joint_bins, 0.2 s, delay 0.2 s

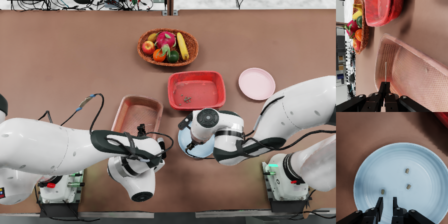R joints 35 9 36 -149 -11 155 37, 125 -113 55, 1 0 -100, 70 -72 1, 21. L joints -78 6 -15 -146 67 115 -61, 179 139 137, 82 8 -57, -57 -6 -82, 4. Camera -89 23 1049, 35 0 -94, -1 -100 0

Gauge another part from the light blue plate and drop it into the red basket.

131 132 125 129 122 128 133 61 128 128 128 128 128 128 128 0
